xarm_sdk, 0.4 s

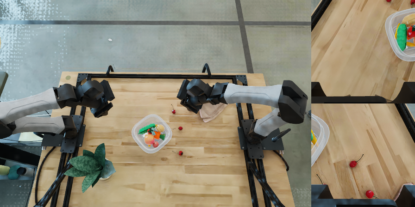R 144 -151 93, 23 46 -86, 93 -35 6, 40. L 90 280 140, 23 -45 -86, -89 -45 0, 45. Camera -279 6 1035, 42 2 -91, 3 -100 -1
right.set_servo_cartesian([143.5, -150.5, 93.0, 175.9, -30.4, 71.5])
right.set_gripper_position(459)
left.set_servo_cartesian([90.0, 280.3, 139.6, -179.8, -30.2, -63.1])
left.set_gripper_position(515)

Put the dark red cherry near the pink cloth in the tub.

right.set_servo_cartesian([158.8, -177.4, 73.6, 177.7, -28.9, 71.3])
right.set_gripper_position(462)
left.set_servo_cartesian([89.9, 280.3, 139.6, -179.9, -30.1, -63.1])
left.set_gripper_position(513)
